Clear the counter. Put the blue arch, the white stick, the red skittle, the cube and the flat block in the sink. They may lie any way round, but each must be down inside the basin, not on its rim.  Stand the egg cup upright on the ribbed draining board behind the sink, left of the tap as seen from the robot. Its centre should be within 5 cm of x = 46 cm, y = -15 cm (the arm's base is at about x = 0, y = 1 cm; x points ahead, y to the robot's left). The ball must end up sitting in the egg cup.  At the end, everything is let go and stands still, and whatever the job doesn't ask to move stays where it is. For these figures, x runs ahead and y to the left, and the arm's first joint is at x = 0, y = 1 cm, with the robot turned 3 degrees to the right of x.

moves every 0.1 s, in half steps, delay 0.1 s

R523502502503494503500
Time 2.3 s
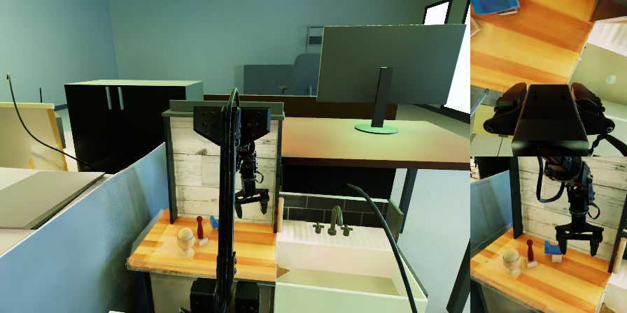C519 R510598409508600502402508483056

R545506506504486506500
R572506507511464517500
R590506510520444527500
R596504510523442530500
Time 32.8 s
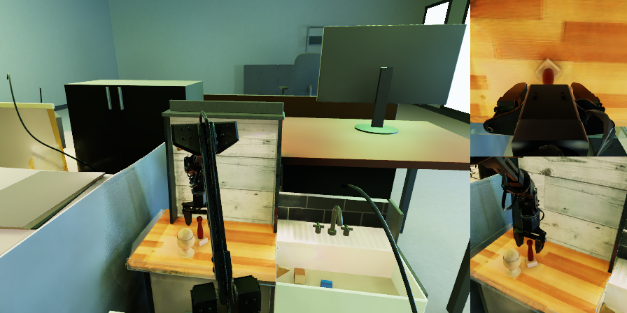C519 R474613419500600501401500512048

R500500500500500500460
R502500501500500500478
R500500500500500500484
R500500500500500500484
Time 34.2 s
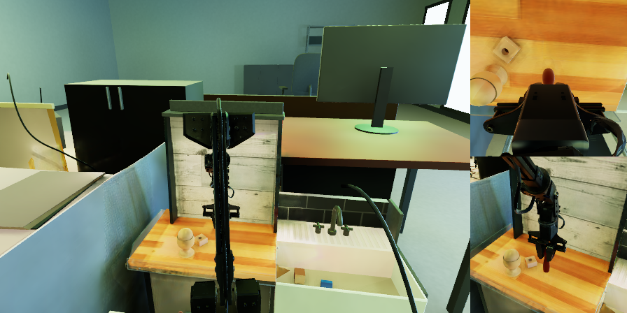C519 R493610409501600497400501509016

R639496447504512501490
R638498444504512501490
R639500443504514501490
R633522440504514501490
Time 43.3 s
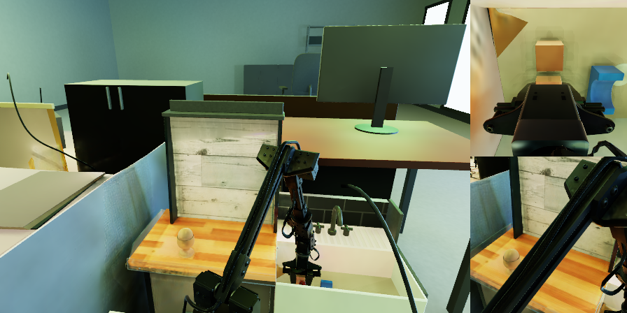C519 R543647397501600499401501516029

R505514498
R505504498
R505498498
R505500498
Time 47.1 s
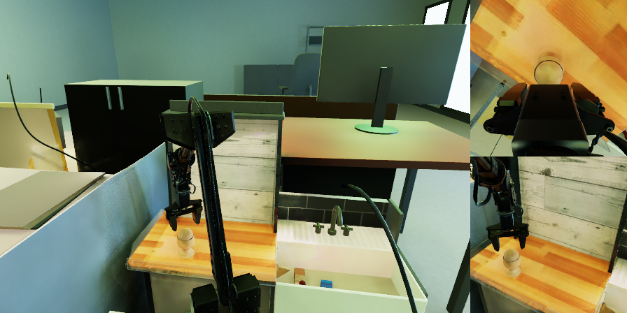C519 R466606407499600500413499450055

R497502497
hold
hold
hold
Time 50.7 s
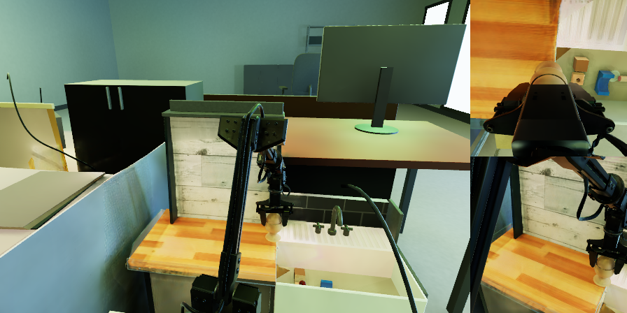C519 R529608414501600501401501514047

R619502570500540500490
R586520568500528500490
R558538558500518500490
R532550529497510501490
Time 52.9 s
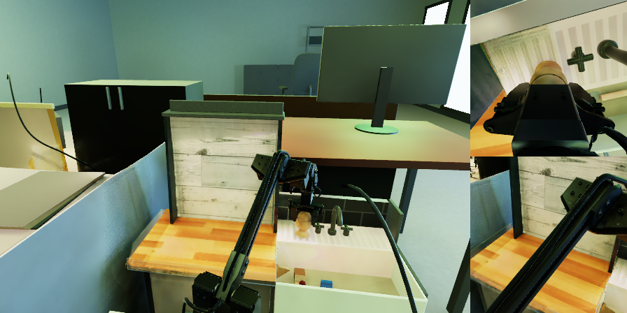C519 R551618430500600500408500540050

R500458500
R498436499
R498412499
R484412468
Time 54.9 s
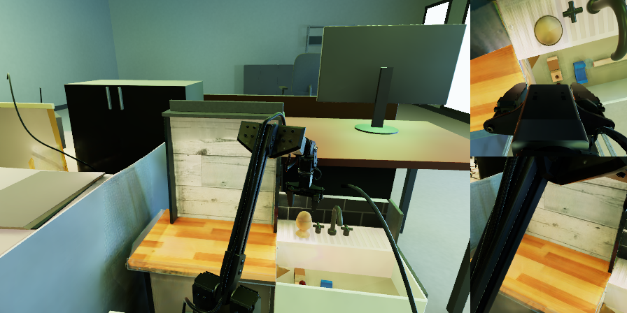C519 R545597416500600499408501540054

hold
hold
hold
hold
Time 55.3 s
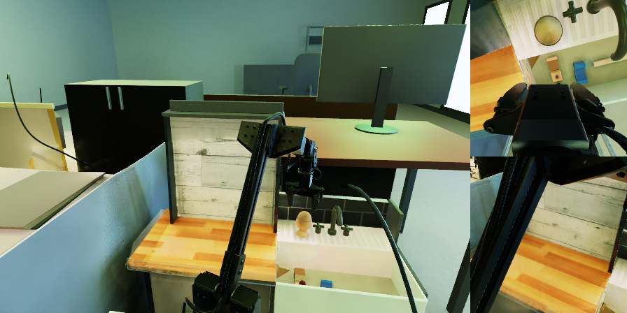C519 R545597416500600499408501540054

hold
hold
hold
hold
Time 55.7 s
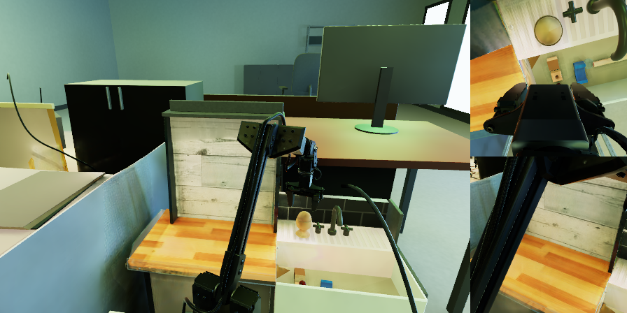C519 R545597416500600499408501540054

done
